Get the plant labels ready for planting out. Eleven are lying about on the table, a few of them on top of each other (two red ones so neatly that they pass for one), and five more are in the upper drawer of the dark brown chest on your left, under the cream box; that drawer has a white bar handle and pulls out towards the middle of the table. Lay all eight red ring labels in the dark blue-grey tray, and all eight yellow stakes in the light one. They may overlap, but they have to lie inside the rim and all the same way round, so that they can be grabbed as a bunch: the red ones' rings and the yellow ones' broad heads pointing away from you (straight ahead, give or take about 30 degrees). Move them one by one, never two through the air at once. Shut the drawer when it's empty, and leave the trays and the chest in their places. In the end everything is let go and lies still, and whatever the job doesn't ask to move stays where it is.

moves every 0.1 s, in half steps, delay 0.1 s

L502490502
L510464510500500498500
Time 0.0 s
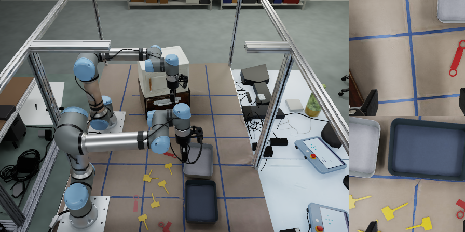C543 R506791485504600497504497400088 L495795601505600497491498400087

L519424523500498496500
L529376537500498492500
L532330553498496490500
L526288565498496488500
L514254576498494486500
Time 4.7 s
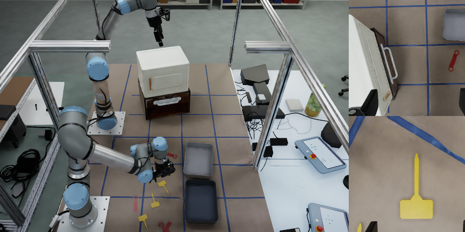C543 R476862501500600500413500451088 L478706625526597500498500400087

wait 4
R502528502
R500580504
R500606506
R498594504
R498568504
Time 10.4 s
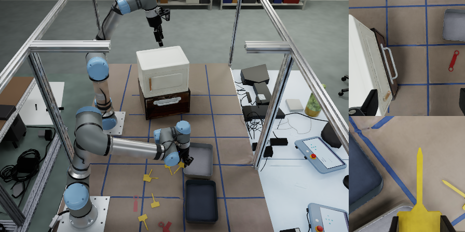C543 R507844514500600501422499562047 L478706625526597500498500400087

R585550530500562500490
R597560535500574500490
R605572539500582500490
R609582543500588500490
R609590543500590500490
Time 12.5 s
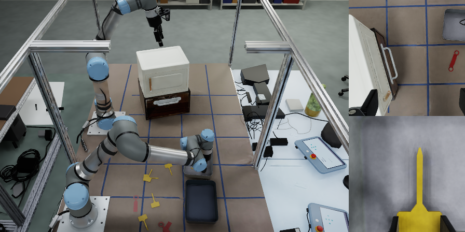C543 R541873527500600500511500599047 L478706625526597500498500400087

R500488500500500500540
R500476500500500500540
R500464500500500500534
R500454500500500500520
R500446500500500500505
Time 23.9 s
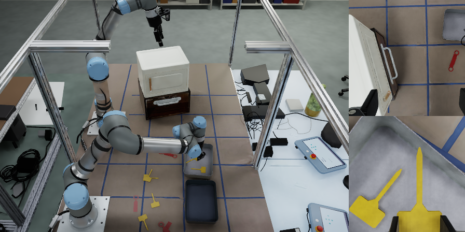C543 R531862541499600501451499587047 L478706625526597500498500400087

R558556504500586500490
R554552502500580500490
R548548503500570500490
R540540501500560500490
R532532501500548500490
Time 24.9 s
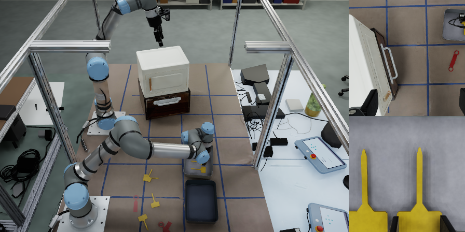C543 R543873542500600501510499600047 L478706625526597500498500400087

hold
hold
hold
R500500500500500500540
R500500500500500500540
R500488500500500500540
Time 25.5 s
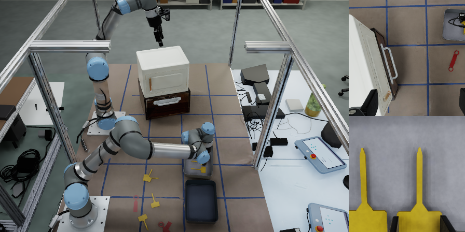C543 R543874542500600501511499599047 L478706625526597500498500400087

R500476500500500500540
R500464500500500500534
R500454500500500500519
R500446500500500498505
R500456500
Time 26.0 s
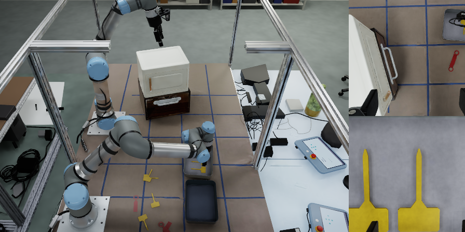C543 R543871542499600501511499599087 L478706625526597500498500400087

R500468500
R502478500
R502486500
R502492502
R500496502
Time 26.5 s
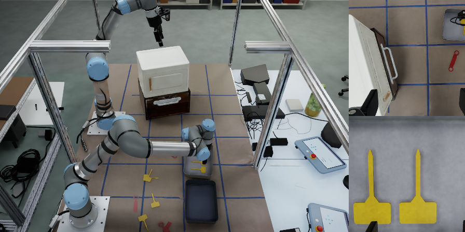C543 R543867542500600501511499599088 L478706625526597500498500400087

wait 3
R480496511500504500500
R429486536500514500500
R356478562500528500500
R280470582500540500500
R306476569500536500500
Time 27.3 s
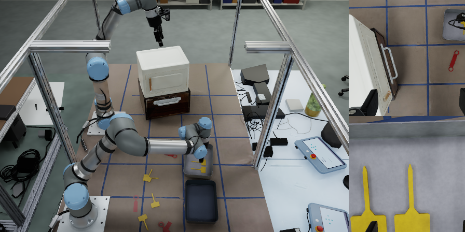C543 R536865545500600501516499599088 L478706625526597500498500400087

R274476564500540500500
R273482550500540502500
R299488538500534502500
R351492524500526502500
R404496515500516500500
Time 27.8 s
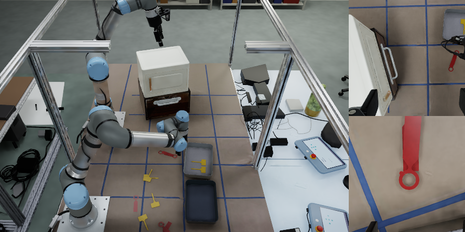C543 R503861555500600501535499594088 L478706625526597500498500400087

R448500507500508500500
R474500503
R488502500
R494502500
hold
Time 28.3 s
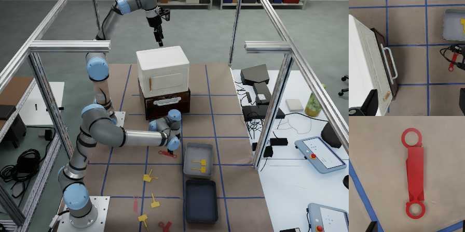C543 R495861556500600501540499592088 L478706625526597500498500400087

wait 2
R506530498
R516582494
R520610489
R518600489
R514574492
R508544494
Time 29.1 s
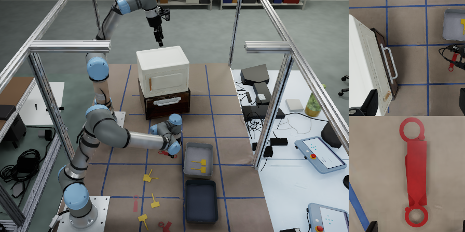C543 R496870556500600501540499592088 L478706625526597500498500400087

R504524496
R502514496
R502508496
R502506496
R502504498
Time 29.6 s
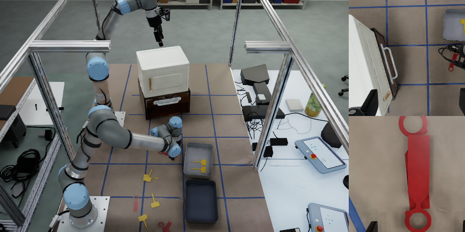C543 R497874555500600501540499592088 L478706625526597500498500400087

hold
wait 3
R500500498500502500460
R500500498500502500460
R500500498500502500460
hold
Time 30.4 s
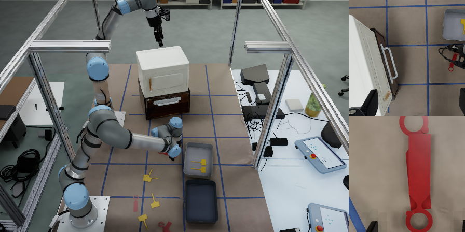C543 R497874555500600501540499591080 L478706625526597500498500400087

R500500500500500500460
R500500500500500500460
R500500500500500500460
R500500500500500500460
R500500500500500500466
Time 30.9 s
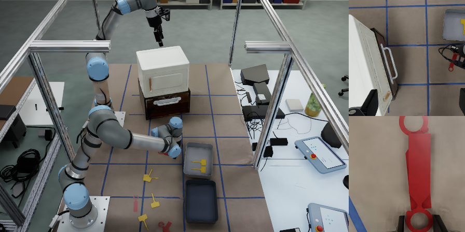C543 R497874555500600501541499591031 L478706625526597500498500400087

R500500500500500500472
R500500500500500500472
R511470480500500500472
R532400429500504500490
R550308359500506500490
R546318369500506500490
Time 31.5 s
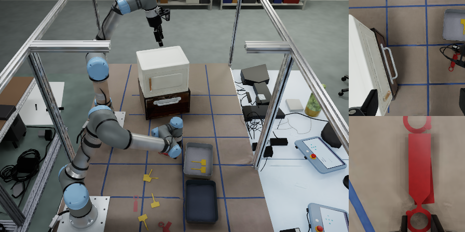C543 R498871552500600500541500591026 L478706625526597500498500400087

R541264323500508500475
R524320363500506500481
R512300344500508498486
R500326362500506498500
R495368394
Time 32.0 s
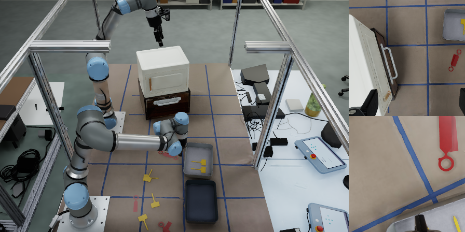C543 R504841529500600500545500589000 L478706625526597500498500400087

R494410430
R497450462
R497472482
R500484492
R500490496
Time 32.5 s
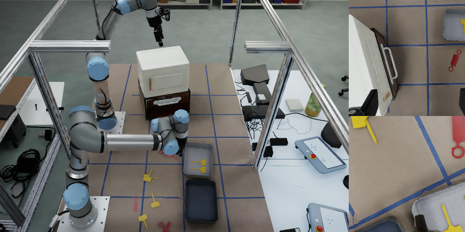C543 R503828519500600500546500589000 L478706625526597500498500400087

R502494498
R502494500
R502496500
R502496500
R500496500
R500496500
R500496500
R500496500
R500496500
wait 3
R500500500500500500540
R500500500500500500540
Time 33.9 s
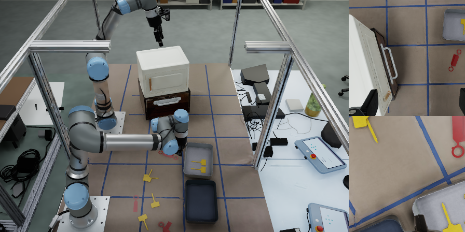C543 R503827518500600500546500589000 L478706625526597500498500400087

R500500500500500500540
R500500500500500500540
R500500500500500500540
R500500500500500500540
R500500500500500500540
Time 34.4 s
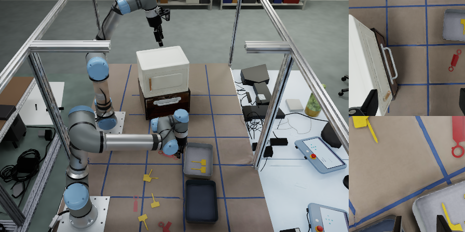C543 R503827518500600500546500589041 L478706625526597500498500400087

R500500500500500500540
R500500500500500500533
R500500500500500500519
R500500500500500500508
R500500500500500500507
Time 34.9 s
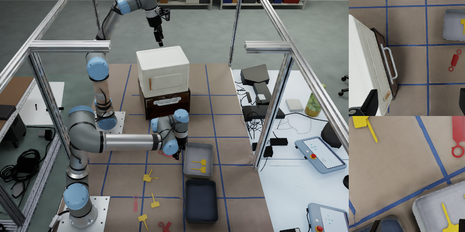C543 R503827518500600500546500589084 L478706625526597500498500400087

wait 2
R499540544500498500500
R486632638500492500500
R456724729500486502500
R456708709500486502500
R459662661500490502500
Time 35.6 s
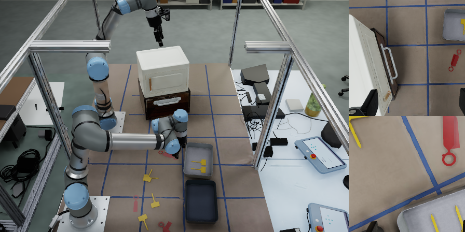C543 R502839531501600500544499590088 L478706625526597500498500400087

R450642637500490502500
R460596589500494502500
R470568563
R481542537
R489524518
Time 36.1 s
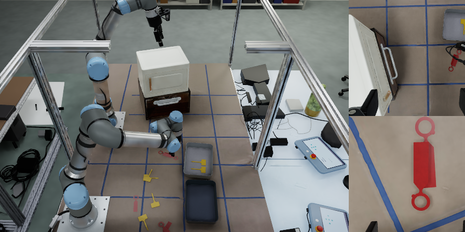C543 R497858550500600500540500592088 L478706625526597500498500400087

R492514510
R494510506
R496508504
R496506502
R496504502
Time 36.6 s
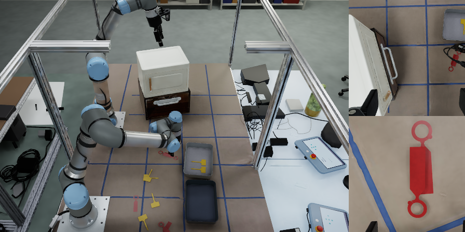C543 R496860552500600500539500592088 L478706625526597500498500400087

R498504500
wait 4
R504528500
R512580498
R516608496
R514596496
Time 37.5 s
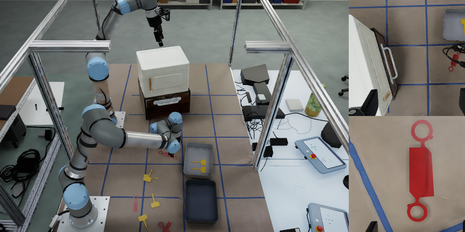C543 R496864552500600500539500592088 L478706625526597500498500400087

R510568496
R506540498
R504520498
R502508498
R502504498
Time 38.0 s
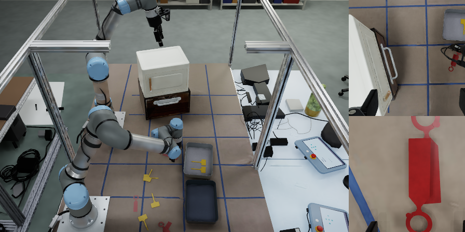C543 R497874552500600500539500592088 L478706625526597500498500400087

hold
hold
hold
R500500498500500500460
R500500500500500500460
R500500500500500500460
